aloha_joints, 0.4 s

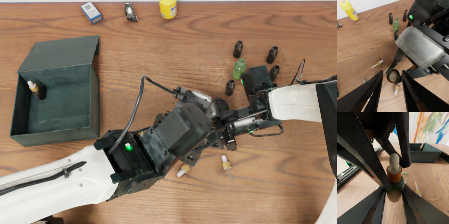R joints 15 111 50 -22 -75 -82, 248 -13 95, -22 94 -25, 97 23 -1, 31. L joints -55 78 45 -16 -20 -21, 248 -10 144, 62 -31 -72, -45 -89 -1, 39. Camera 6 -4 711, 44 7 -90, 5 -100 -5
[-0.965, 1.361, 0.779, -0.287, -0.346, -0.375, 0.43, 0.263, 1.933, 0.868, -0.378, -1.314, -1.434, 0.35]

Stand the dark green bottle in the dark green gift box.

[-0.965, 1.361, 0.780, -0.287, -0.346, -0.375, 0.07, 0.263, 1.933, 0.868, -0.378, -1.314, -1.434, 0.19]
